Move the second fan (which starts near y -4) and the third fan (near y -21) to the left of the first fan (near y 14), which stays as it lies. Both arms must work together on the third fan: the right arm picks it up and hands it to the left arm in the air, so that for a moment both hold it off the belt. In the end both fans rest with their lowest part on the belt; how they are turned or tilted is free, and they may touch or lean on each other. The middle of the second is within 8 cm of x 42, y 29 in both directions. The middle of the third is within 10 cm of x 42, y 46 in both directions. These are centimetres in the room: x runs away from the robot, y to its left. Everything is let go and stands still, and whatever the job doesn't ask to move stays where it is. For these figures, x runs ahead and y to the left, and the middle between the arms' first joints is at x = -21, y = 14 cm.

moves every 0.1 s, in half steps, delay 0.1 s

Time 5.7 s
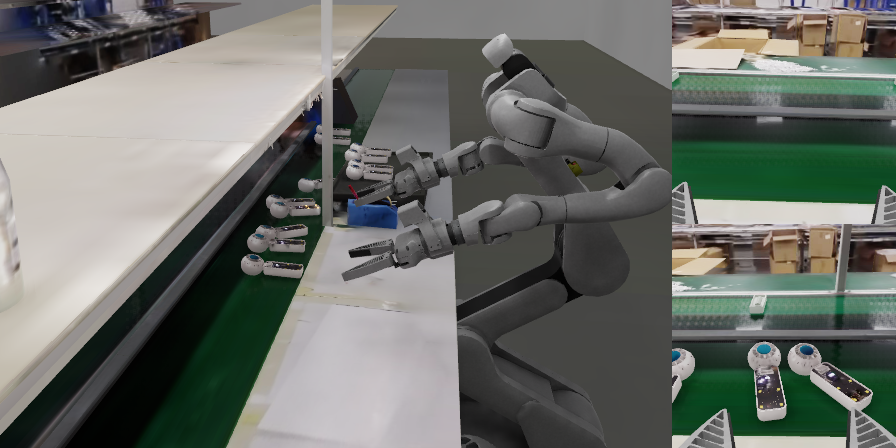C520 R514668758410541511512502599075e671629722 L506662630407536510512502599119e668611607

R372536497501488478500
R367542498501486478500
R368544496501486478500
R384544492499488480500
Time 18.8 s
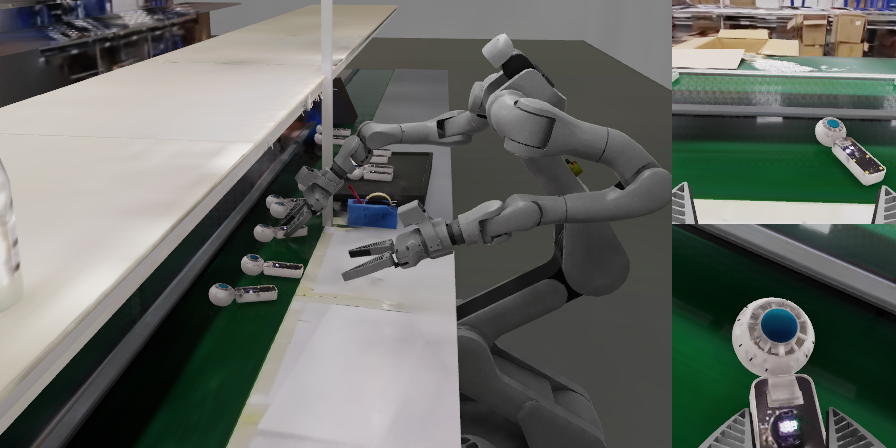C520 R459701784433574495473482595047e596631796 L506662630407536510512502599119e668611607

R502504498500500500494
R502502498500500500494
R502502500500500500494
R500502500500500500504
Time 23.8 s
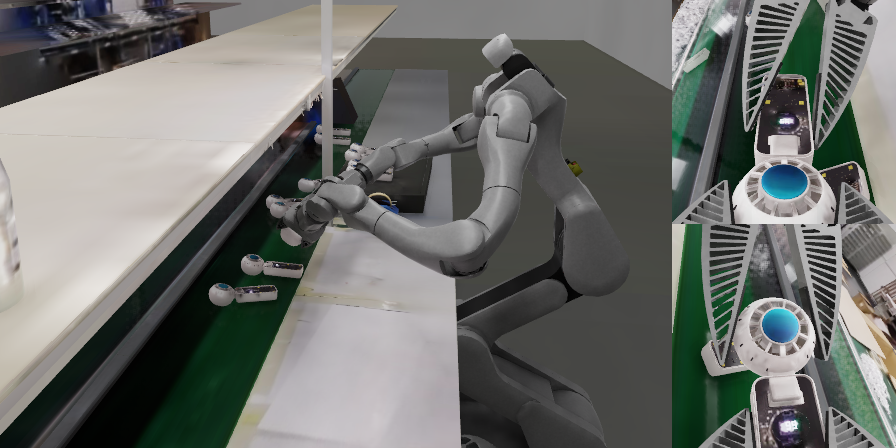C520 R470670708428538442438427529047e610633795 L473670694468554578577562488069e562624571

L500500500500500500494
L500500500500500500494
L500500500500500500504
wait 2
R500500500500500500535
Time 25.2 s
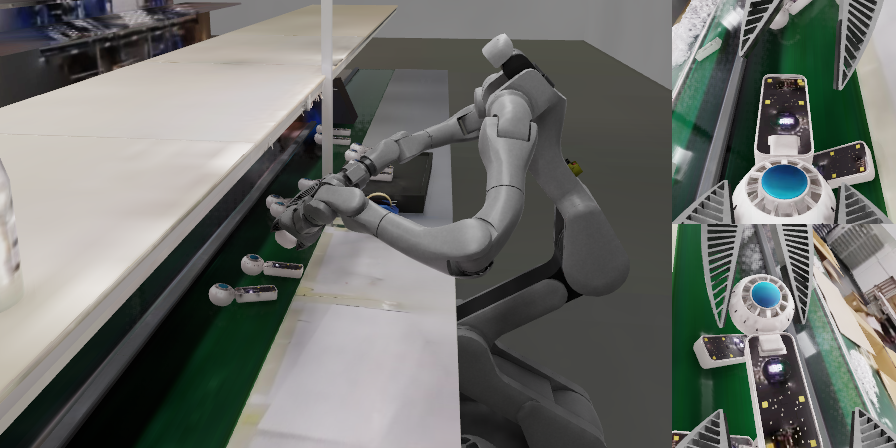C520 R474663718426537444439429534080e616626800 L467669683462553576581559499069e567623568

R547518530478520469500e560520480 L478522412513460474500
R540522527469524466500 L480524414512460472500
R534514528469524468500 L480524416512460472500
R532510530472526470500 L478524416514460472500
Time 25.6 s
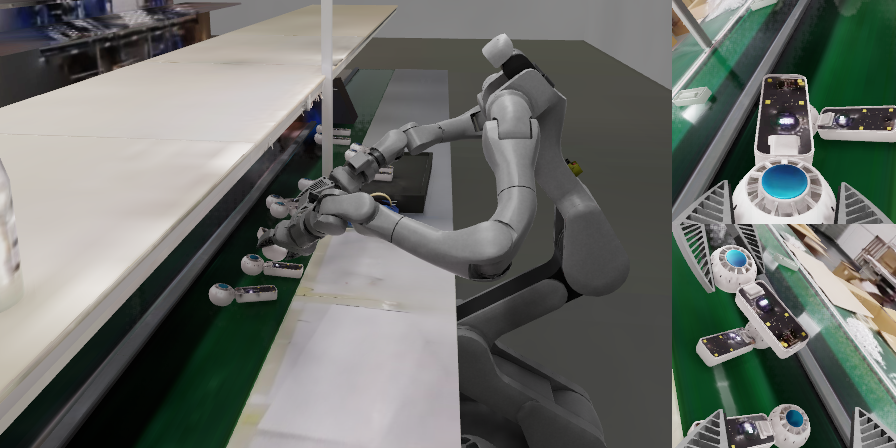C520 R479663724425541448434446553080e624625799 L461670667452554569586545524069e575623565

R531508532474526469500 L478522416515460474500
R529506532472526470500 L476524414515460474500
R525504533472524470500 L476528416515460474500
R525504533472524470500 L474530417515460474500
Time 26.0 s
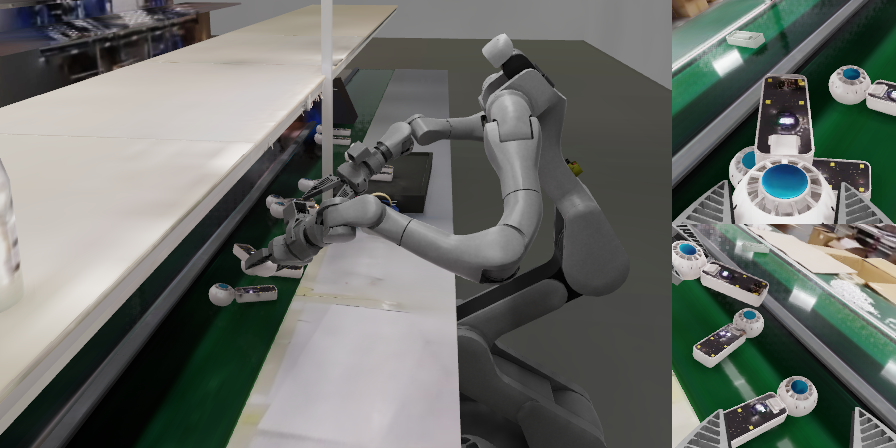C520 R485663732425548454438475575080e630629795 L454674647443558558580525555069e580627566

R521500535472526472500e500534474 L475532419515460474500
R517498536477522477500e497530476 L473536419513462476500
R513494535481518480500 L471540421513462476500
R507498519488510489500 L472544429510476484500
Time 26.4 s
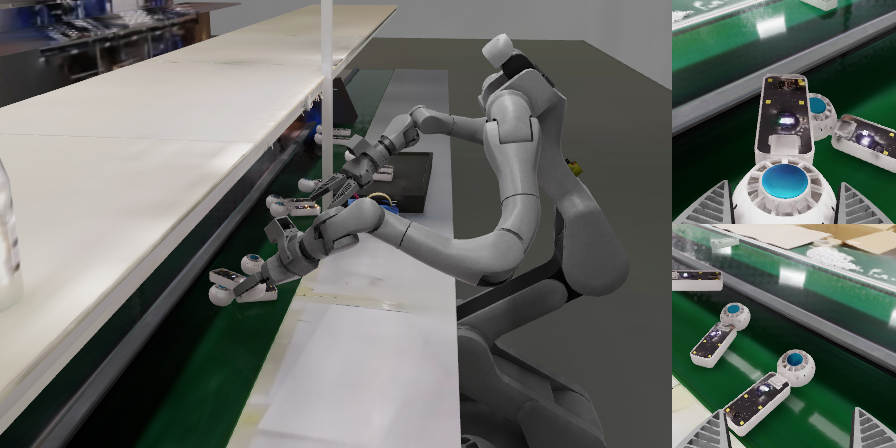C520 R489663739427553456448499585080e630633791 L448682629438564547565506576069e580630568

R501500510 L473548437505490493500
L479548450
L482550458
L488544473
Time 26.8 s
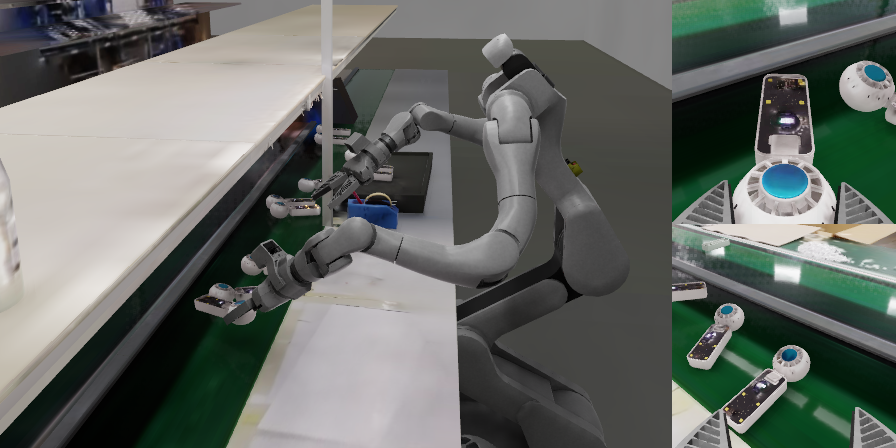C520 R489663740427553457449500586080e630634791 L444692619439564546561502579069e579630569

L490540483
L493526493
L495516497
L498508500
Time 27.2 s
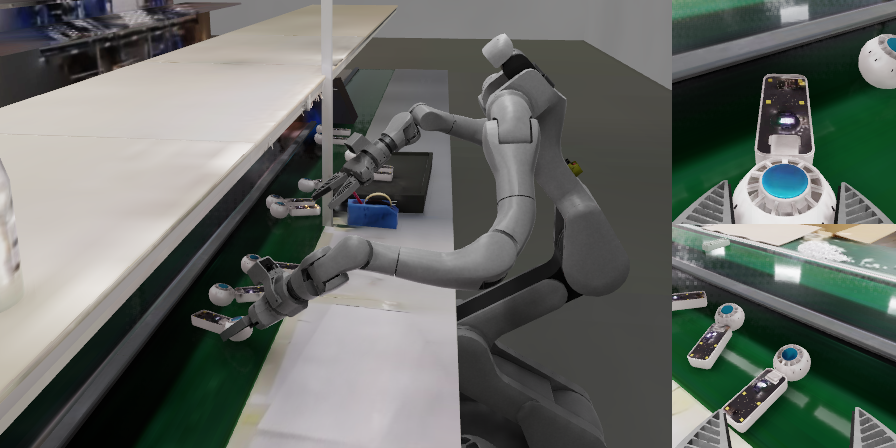C520 R489663740427553457449501586080e630634791 L443698616438564545561503579069e578631569

L498504502
L498502502500502502527
L498502502500502502527
L500504502500500500517
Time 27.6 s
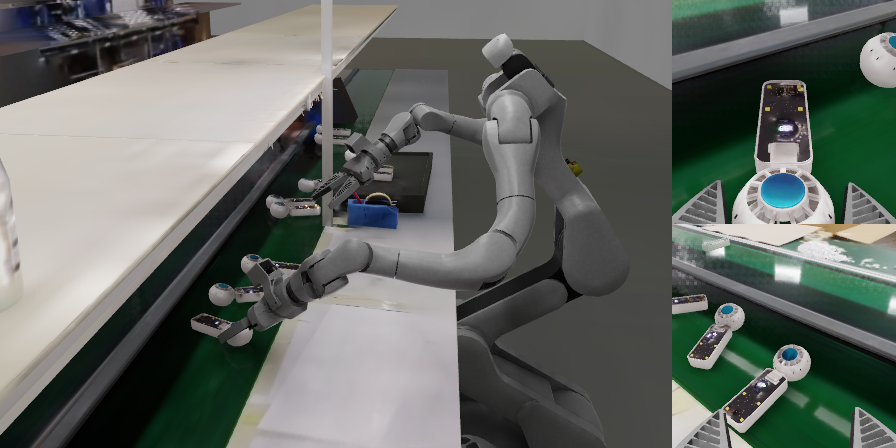C520 R489663740427553457449501586080e630634791 L443698616438564546561503579086e578631569

L502504502
hold
hold
hold
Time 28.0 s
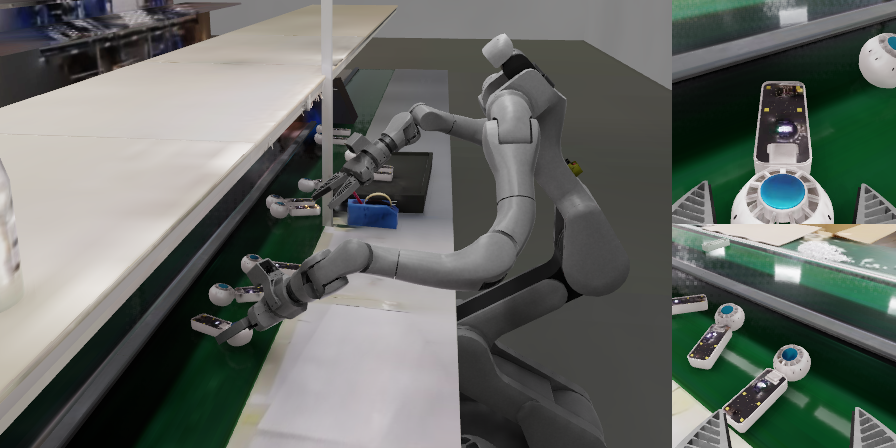C520 R489663740427553457449501586080e630634791 L443698616438564546561503579094e578631569

L505482495
L511462492
L526432482
L539416476
L552420469
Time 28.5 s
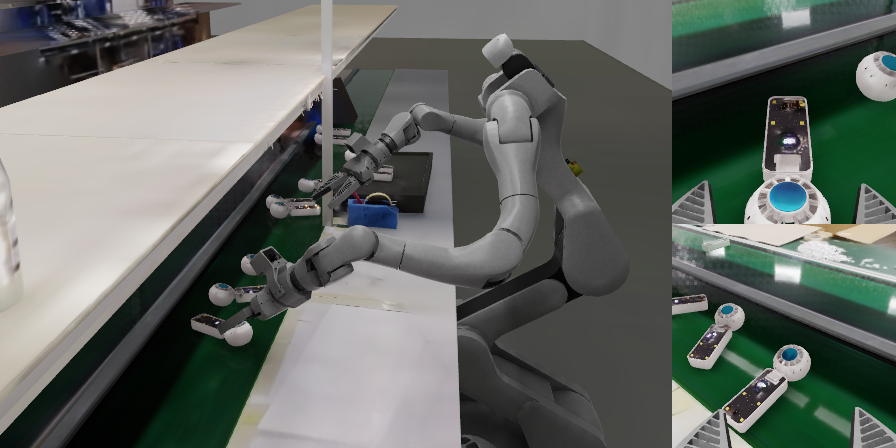C520 R489663740427553457449501586080e630634791 L446686612437563545561504579094e583628566

L560430465
L553454473
L542472482
L524488495
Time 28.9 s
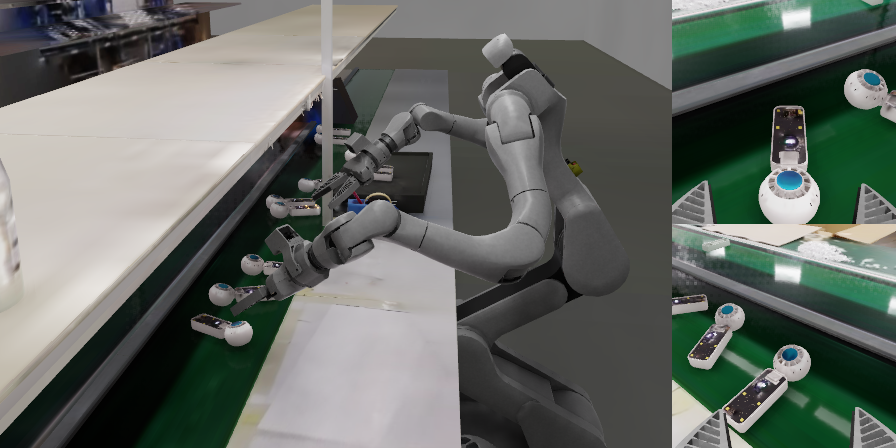C520 R489663740427553457449501586080e630634791 L456674605437564545561504579094e590623562

L510496503
L503498508
L503496506
L501496506
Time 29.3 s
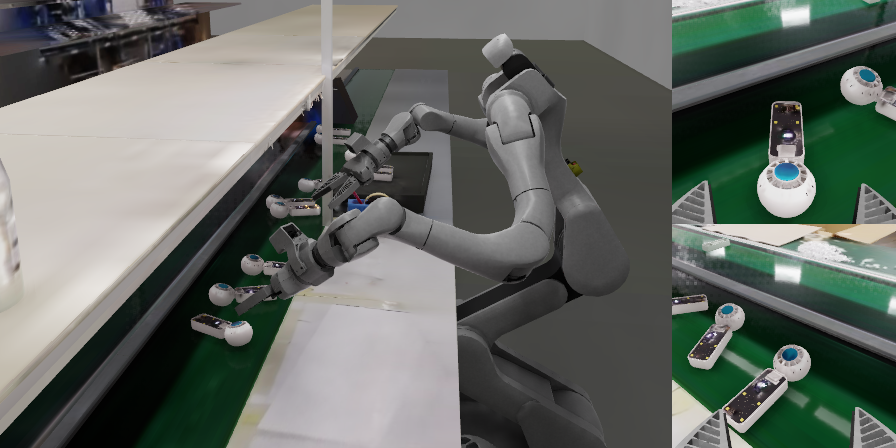C520 R489663740427553457449501586080e630634791 L457674605438564545561504579094e591623562

L501496506
L501496504
hold
hold
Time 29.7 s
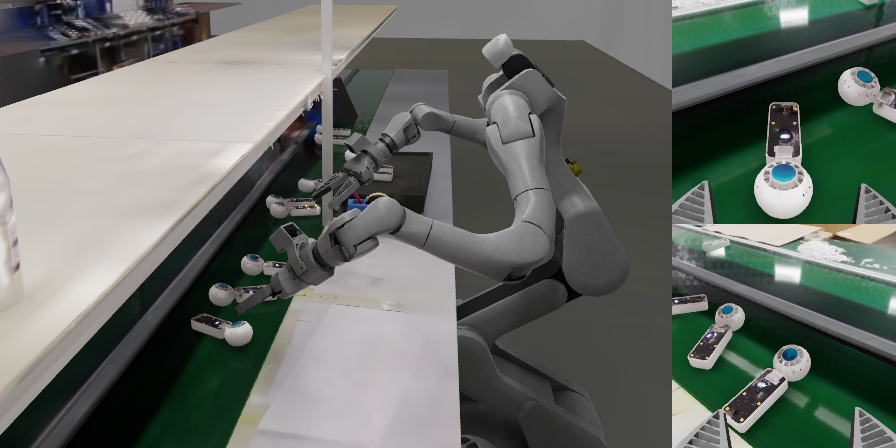C520 R489663740427553457449501586080e630634791 L457674605438564545561503579094e591623562

hold
hold
hold
hold
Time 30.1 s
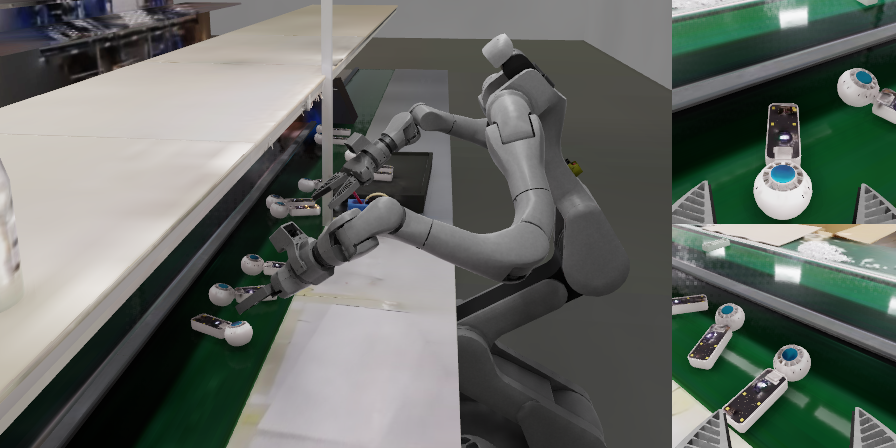C520 R489663740427553457449501586080e630634791 L457674606438564546561503579094e591622562

hold
hold
hold
hold
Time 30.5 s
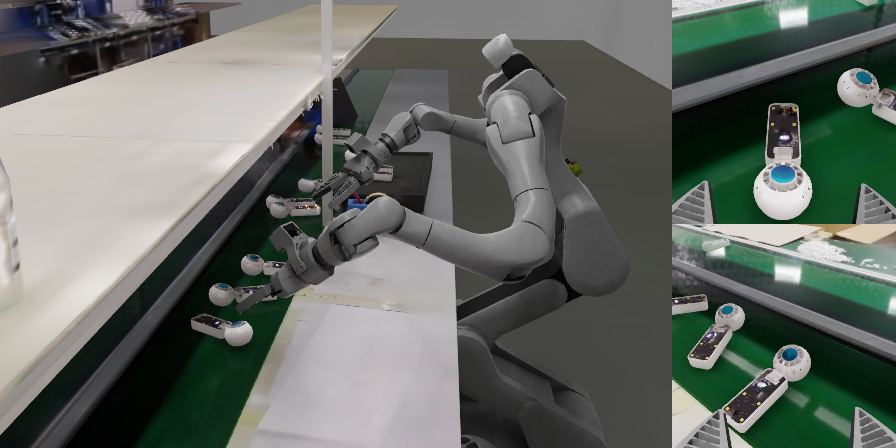C520 R489663740427553457449501586080e630634791 L457674606438564546561503579094e591622562

hold
hold
hold
hold
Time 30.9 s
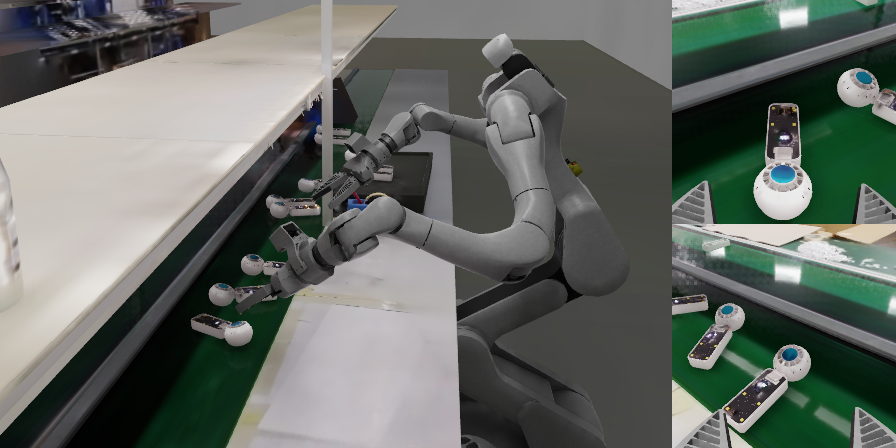C520 R489663740427553457449501586080e630634791 L457674606438564546561503579094e591622562

done
